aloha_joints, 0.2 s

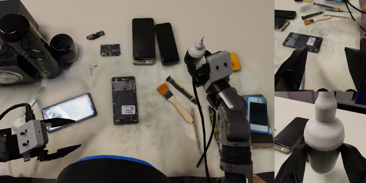R joints -22 -23 -4 -2 19 26 25, 376 -147 102, 85 43 -29, 45 -89 0, 44. L joints 28 49 39 -43 -39 26 -68, 150 134 151, 31 -85 -42, -94 -35 2, 50. Camera 105 -10 703, 27 2 -96, 7 -100 0
[0.480, 0.861, 0.684, -0.756, -0.675, 0.449, -1.185, 0.62, -0.391, -0.396, -0.075, -0.033, 0.325, 0.446, 0.439, 0.53]

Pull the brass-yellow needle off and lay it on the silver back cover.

[0.477, 0.862, 0.688, -0.757, -0.686, 0.446, -1.187, 0.60, -0.390, -0.398, -0.087, -0.040, 0.334, 0.443, 0.437, 0.00]
